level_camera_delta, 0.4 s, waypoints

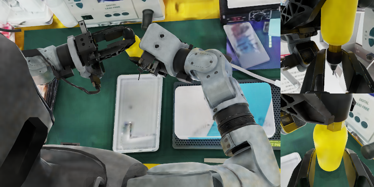R -160 648 304, -85 32 43, 46 1 89, 34. L -165 586 307, 93 14 33, -34 0 94, 20. Camera 698, -22 93 30, 97 23 0

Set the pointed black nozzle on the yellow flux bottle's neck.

R500500500500500500466 L500507500500499500480
